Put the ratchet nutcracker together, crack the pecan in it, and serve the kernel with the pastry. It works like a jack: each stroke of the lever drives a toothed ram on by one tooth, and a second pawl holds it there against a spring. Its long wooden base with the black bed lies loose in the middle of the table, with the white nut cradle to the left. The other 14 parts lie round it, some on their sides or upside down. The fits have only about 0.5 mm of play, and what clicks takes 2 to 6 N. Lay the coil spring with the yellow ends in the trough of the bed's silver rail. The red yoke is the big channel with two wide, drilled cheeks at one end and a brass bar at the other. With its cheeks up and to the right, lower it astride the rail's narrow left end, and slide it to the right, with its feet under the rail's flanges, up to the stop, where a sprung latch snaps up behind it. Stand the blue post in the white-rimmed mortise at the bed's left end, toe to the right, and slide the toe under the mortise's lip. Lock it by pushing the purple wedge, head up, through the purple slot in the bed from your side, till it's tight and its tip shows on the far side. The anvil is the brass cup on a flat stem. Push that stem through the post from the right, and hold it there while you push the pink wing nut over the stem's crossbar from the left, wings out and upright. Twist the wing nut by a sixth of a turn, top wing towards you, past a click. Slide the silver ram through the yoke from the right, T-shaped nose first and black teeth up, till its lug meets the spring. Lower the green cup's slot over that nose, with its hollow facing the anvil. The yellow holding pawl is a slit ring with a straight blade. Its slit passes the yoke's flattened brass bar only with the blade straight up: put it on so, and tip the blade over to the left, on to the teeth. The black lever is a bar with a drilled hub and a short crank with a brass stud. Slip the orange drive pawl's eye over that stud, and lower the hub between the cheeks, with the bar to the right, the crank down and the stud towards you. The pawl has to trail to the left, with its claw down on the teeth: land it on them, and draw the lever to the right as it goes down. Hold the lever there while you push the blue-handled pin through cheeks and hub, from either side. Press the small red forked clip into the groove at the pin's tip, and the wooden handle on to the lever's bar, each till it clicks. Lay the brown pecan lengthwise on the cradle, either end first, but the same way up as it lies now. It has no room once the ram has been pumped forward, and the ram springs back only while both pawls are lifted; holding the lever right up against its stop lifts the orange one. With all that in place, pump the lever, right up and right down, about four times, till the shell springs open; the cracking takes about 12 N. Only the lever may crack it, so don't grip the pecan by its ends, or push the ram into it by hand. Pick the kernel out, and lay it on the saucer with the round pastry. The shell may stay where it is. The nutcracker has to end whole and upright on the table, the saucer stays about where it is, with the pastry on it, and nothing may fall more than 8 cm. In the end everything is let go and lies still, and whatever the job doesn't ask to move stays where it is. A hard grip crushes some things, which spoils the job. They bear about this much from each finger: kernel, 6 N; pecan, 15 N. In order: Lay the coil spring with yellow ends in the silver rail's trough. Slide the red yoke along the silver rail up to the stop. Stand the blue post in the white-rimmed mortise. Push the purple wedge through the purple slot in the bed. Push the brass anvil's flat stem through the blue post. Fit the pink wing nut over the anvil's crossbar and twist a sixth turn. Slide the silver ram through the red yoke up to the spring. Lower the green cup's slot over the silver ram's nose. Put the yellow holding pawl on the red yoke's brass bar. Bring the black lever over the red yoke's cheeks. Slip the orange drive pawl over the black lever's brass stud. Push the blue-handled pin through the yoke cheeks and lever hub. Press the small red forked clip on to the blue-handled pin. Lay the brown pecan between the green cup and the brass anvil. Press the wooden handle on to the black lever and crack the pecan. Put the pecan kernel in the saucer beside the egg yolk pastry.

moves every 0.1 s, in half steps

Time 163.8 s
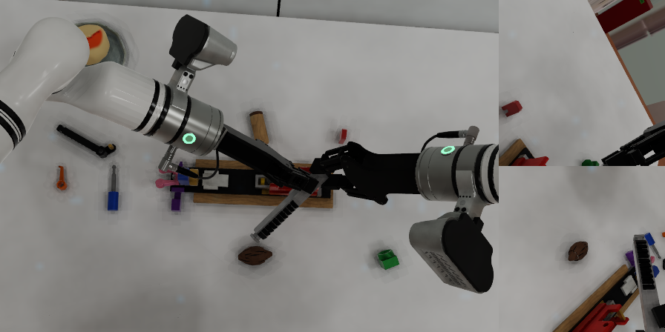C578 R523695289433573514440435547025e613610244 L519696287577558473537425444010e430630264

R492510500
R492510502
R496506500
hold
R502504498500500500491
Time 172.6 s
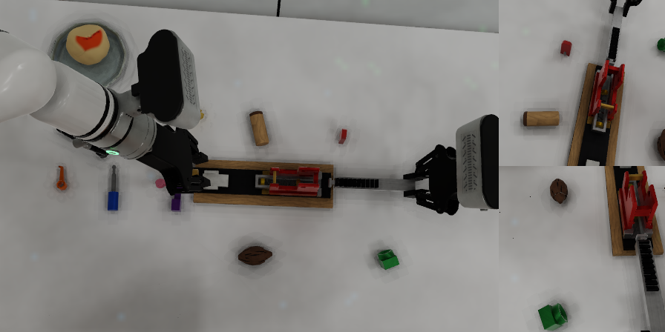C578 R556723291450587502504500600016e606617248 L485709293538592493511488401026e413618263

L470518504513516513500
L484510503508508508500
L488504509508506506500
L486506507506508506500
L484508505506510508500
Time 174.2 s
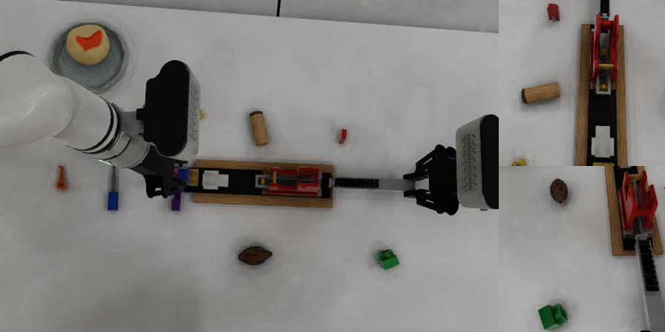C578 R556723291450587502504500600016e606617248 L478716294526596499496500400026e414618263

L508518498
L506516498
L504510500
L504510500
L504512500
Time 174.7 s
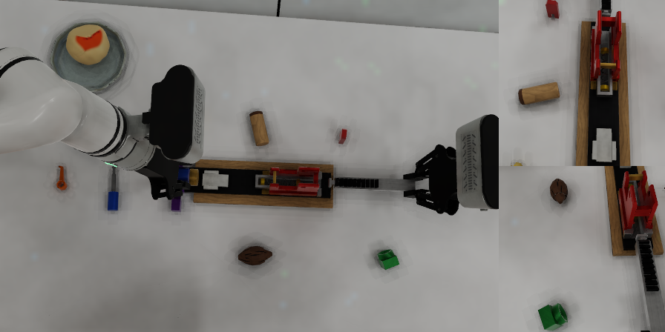C578 R556723291450587502504500600016e606617248 L479719294527596499496500400026e415620263

L506514498
L504510498
L504504500
hold
L502500500500500500491
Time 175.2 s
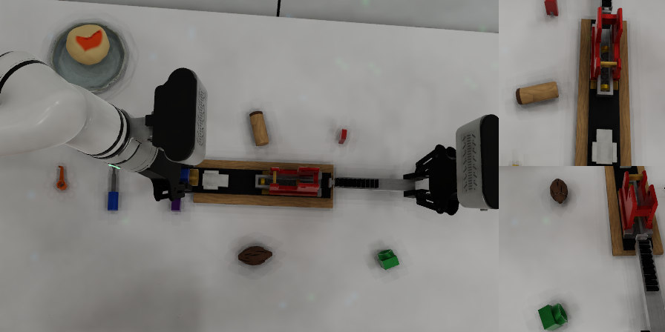C578 R556723291450587502504500600016e606617248 L479720294526596499496500400025e416621263

L502500500500500500491
L502500500500500500484
L502500500500500500487
L502500500500500500488
L502500500500500500492
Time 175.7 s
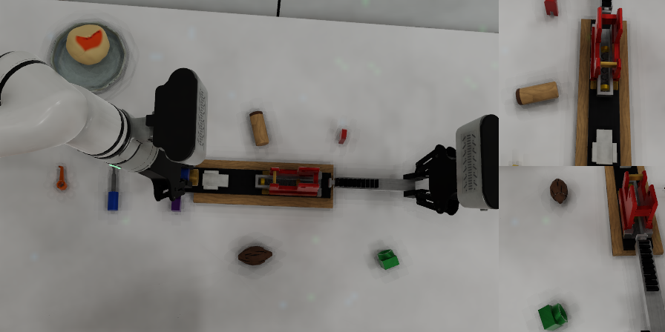C578 R556723291450587502504500600016e606617248 L479720294526596499496500400018e416621263

L502500500500500500492
L500500500500500500492
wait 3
R492500500
R486500501
R478500501
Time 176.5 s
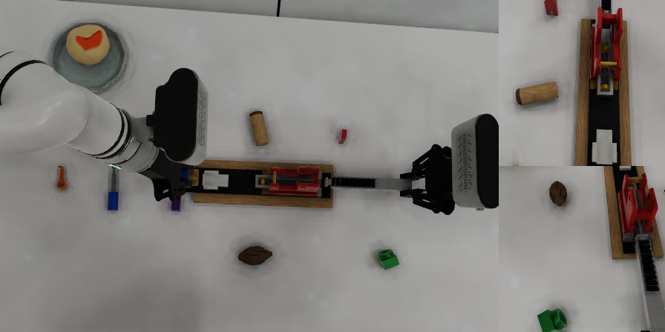C578 R555723291450587502504500600016e605617249 L479720294526596499496500400018e416621263

R478502501
R482500501
R488502501
R488504499
R488504499
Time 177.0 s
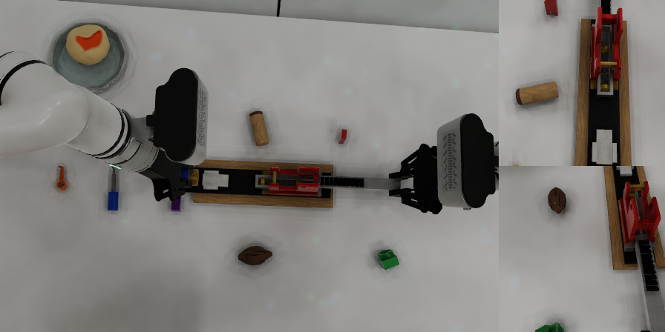C578 R551724291450587502504500600016e604617250 L479720294526596499496500400018e416621263

R490502499
R488500501
R486500501
R486500501
R492500500
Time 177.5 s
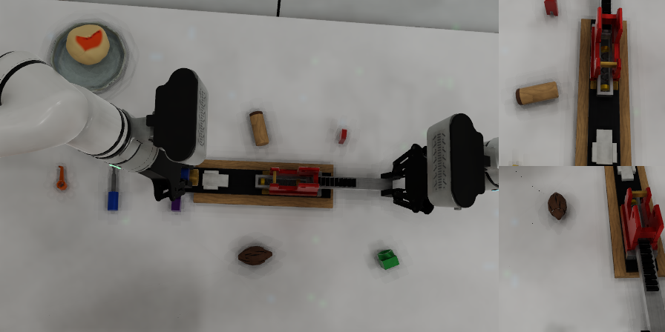C578 R549724291450587502504500600016e604617251 L479720294526596499496500400018e416621263

hold
hold
hold
R492500500
R488500501
R486500501
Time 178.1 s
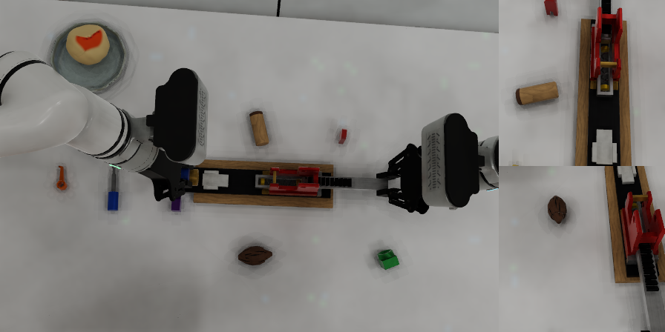C578 R547724291450587502504500600016e603617251 L479720294526596499496500400018e416621263

R488500501
R488500501
R488500501
R488500501
R488500501
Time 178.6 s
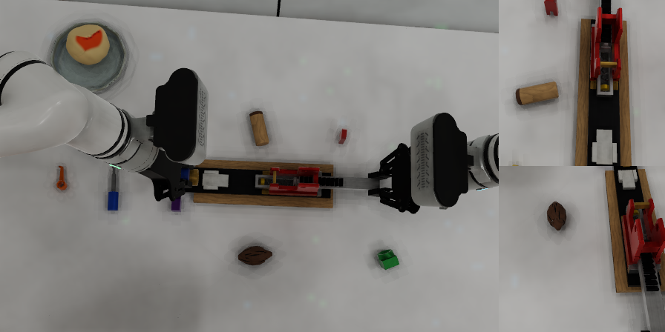C578 R544724291450587502504500600016e602617252 L479720294526596499496500400018e416621263

R488500501
R488500501
R488500501
R488500501
R488500501
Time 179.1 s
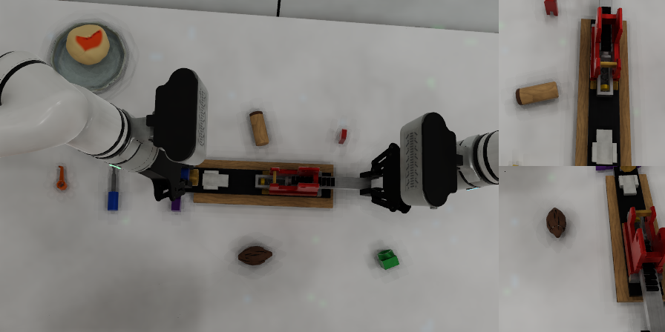C578 R541724291450587502504500600016e601617253 L479720294526596499496500400018e416621263

R488500501
R488500501
R488500501
R488500501
R490500501
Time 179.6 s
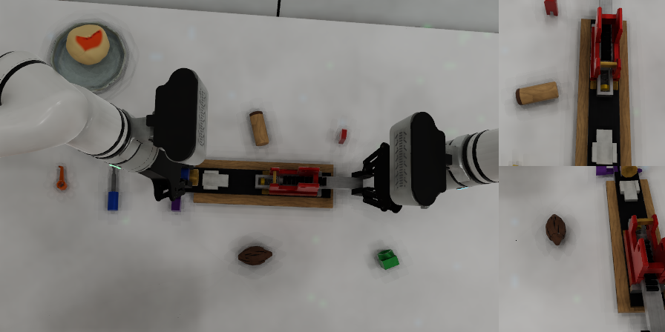C578 R538724291450587502504500600016e600617254 L479720294526596499496500400018e416621263

R490500501
R492500500
R488500501
R486500501
R484500501
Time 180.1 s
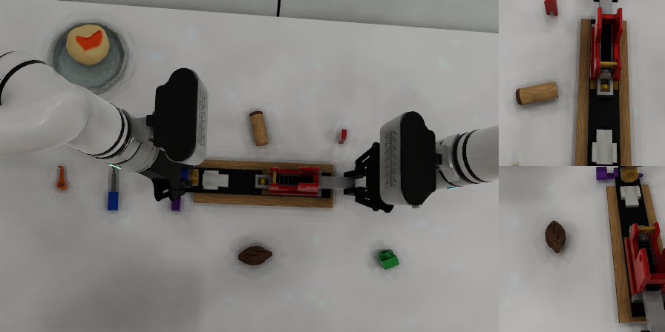C578 R536724291450587502504500600016e599617255 L479720294526596499496500400018e416621263

R488500501
R494500500
hold
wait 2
R492500500
R484500501
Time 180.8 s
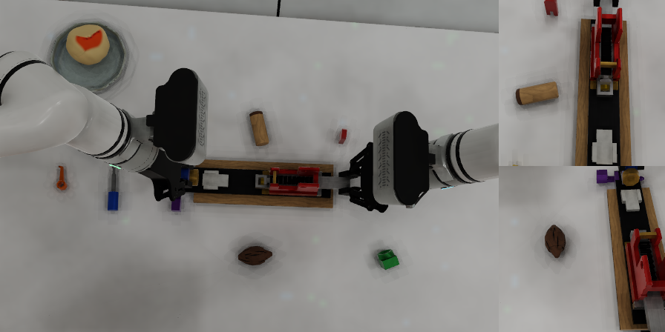C578 R534724291450587502504500600016e598617256 L479720294526596499496500400018e416621263

R480500501
R488500501
R490500501
R488500501
R484500501
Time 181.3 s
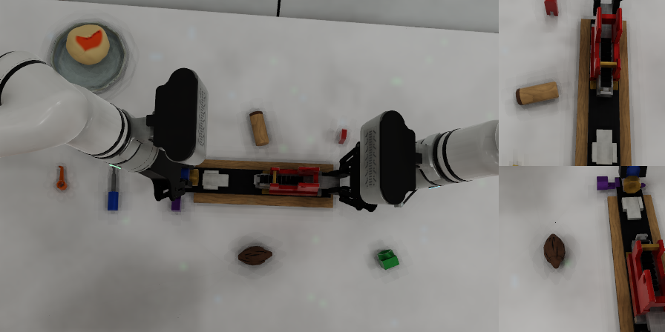C578 R530724292450587502504500600016e596617257 L479720294526596499496500400018e416621263

R486500501
R492500500
hold
hold
hold
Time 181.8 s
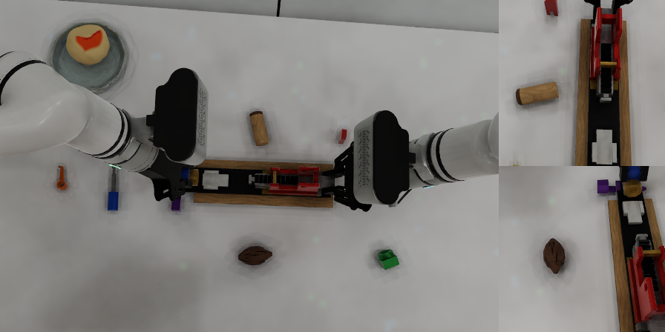C578 R529724292450587502504500600016e595617258 L479720294526596499496500400018e416621263

R500500500500500500514 L500500500500500500514
R500500500500500500514 L500500500500500500514
R500500500500500500511 L500500498500500500511
hold
hold
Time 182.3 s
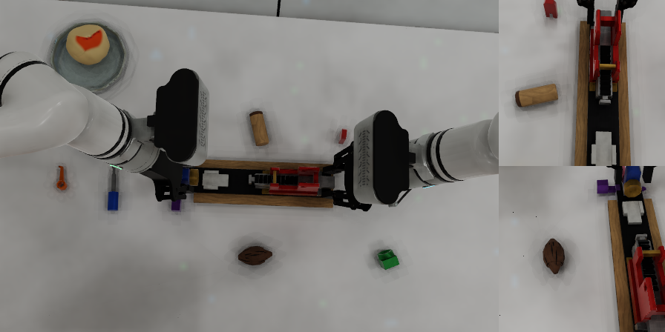C578 R529724292450587502504500600028e596616258 L479720293527596499496500400030e416621263

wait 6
R508486498 L498494500
R516472499 L496486500
R530462492500512494500 L492474500
R533458480498526492500 L490462501
R535470472502530492500 L492474502
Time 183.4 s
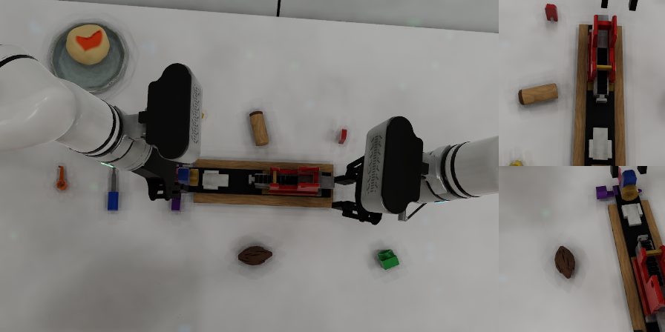C578 R533717286453588505516503599028e598606259 L478715293527596499496500400030e414618263

R535482478503534490500 L496492504
R529488474502532492500
R519484483506530496500e377406567
R515486481506530496500
R505484482506530496500
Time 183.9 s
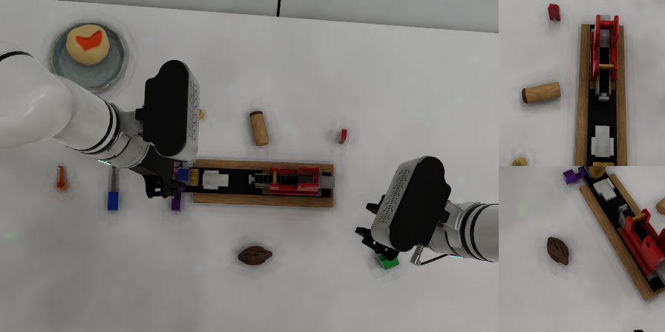C578 R540715277463591518547501588028e582588269 L477715294526596500497500400030e414617263

R513492473504536498500
R520500465502536498500
R522502463502536498500
R522502463502538500500
R526504459502538500500
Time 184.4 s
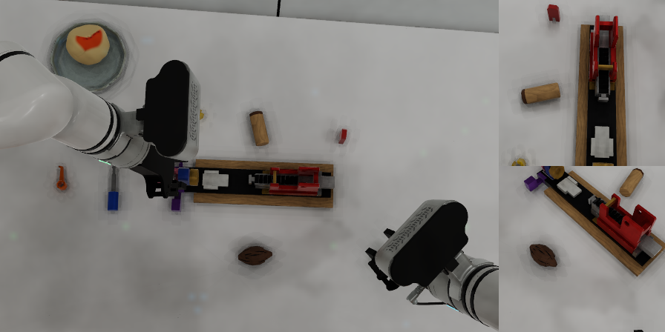C578 R545715269472591531572499569028e575595271 L478715294526596499496500400030e414617263

R526506459502538500500
R524508459502536502500
R520508463504532504500
R515508471502522502500
R509512478500516502500
